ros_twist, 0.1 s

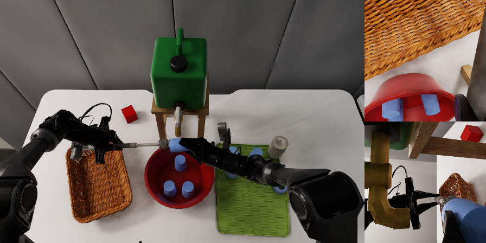R 358 0 191, 43 88 -19, -1 -21 -98, 35. L 369 217 148, 18 -43 -89, 98 2 18, 14. Camera -6 -23 896, 54 4 -84, 5 -100 -2

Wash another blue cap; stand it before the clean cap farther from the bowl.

right_twist: {linear: {x: 0.000, y: 0.000, z: 0.000}, angular: {x: 0.00, y: 0.00, z: 0.00}}
right_gripper: {position: 0.000}
left_twist: {linear: {x: 0.004, y: -0.074, z: 0.022}, angular: {x: 0.02, y: -0.03, z: 0.02}}
left_gripper: {position: 0.000}
